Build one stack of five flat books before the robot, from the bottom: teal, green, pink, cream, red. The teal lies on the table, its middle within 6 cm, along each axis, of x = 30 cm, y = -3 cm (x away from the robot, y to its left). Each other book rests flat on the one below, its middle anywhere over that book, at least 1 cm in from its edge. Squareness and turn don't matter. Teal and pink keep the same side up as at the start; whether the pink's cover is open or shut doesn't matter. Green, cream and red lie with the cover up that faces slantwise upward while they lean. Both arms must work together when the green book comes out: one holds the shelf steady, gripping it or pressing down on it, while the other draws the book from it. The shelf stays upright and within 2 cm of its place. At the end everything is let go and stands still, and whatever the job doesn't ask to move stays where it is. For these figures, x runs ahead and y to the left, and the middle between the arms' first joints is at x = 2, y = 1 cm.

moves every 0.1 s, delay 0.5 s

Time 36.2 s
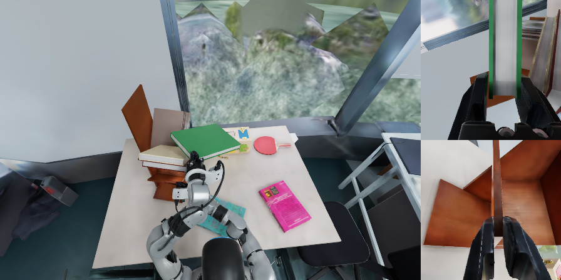C549 R448717366425537556517429569009e517702309 L479638353484522596476594474024e457653286

L509496496502502497490
L508496497502502496490
L505495497502502496490
L504496497502501498490
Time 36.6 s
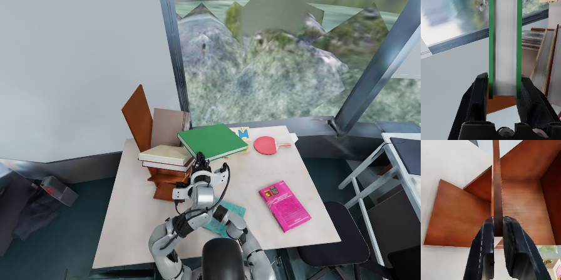C549 R448717366425537556517429569009e517702309 L484639352488520597478595477024e458653286

L502495497
L500495497e499502503
L499494498e499502503
L499493497
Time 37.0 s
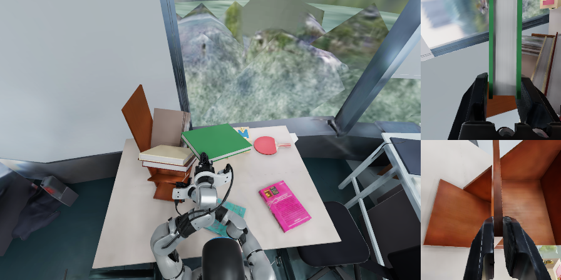C549 R448717366425537556517429569009e517702309 L487639352491520598479595479024e460653287

L499493497
L499496498
L499497499
hold
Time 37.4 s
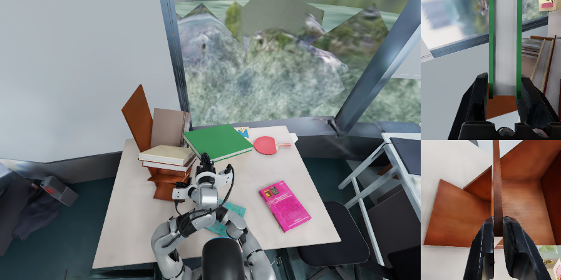C549 R448717366425537556517429569009e517702309 L488640352491520598479595479024e460653287

hold
hold
hold
hold
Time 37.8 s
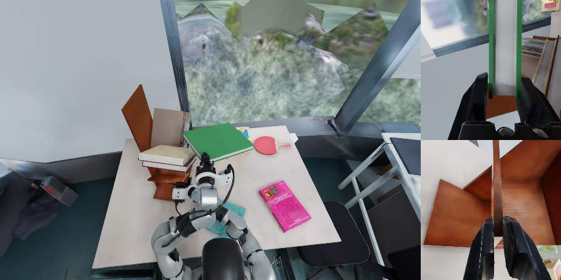C549 R448717366425537556517429569009e517702309 L488638351492518598480596480024e460653288

R502501500500500500514
R503500499500500500506
R503500498500500500516
R501497496500499500511
R511492489500500500524
R522488482500501500519
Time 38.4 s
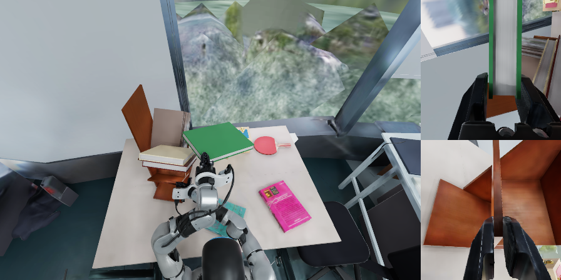C549 R448717366425537555517429569010e517702309 L488638351492518598480596481024e460653288

R527484475501500501510
R528487478500505502506
R532491487499511504505
R526492495499511505500
